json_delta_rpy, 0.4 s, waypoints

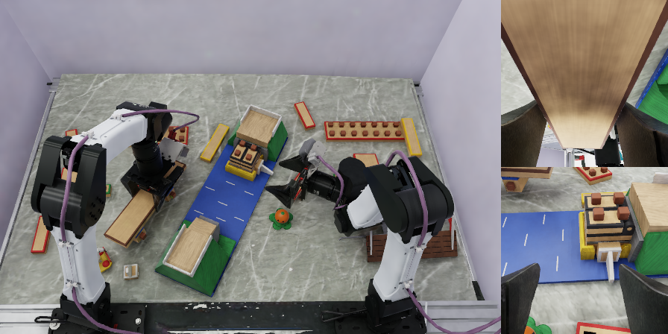R 331 -93 89, 47 88 -9, 88 -47 -1, 78. L 283 224 52, -15 -1 -99, -47 -88 8, 64. Camera -189 9 974, 52 -4 -85, -2 -100 3

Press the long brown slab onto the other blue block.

{"right": {"position": {"x": 0.2, "y": 0.1, "z": 0.3}, "rotation": {"roll": -0.1, "pitch": -0.1, "yaw": 0.0}}, "left": {"position": {"x": 22.6, "y": 4.4, "z": -8.9}, "rotation": {"roll": 0.9, "pitch": -5.5, "yaw": -0.9}, "grip": 0.27}}
